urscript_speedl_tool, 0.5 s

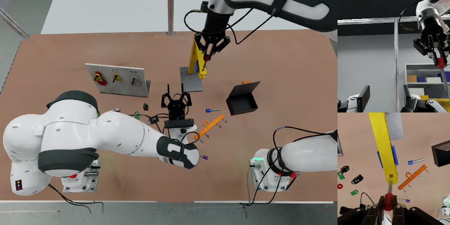R 154 517 444, -5 96 -26, 99 1 -14, 18. L 23 604 358, -6 -54 84, 100 0 7, 59. Camera 935, -1 93 36, 100 1 0

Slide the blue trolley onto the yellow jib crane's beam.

speedl(in_tool([0.000, 0.000, 0.017, 0.00, 0.00, 0.00]), a=5) # right
rq_move(254) # right
speedl(in_tool([0.000, -0.002, -0.001, 0.00, 0.00, 0.00]), a=5) # left
rq_move(85) # left
